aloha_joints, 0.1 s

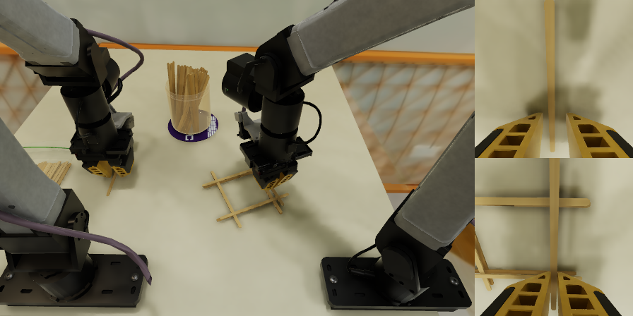R joints 43 90 48 -49 0 19, 174 -65 37, -1 -1 -100, 41 -91 1, 4. L joints 2 88 39 -42 1 1, 215 237 12, -1 0 -100, 2 -100 0, 20. Camera -165 7 454, 69 -2 -72, 0 -100 3
[0.027, 1.533, 0.685, -0.737, 0.010, 0.013, 0.21, 0.758, 1.577, 0.842, -0.853, 0.007, 0.334, 0.04]

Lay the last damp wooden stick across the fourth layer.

[0.026, 1.538, 0.681, -0.735, 0.012, 0.020, 0.02, 0.760, 1.577, 0.842, -0.853, 0.007, 0.335, 0.02]
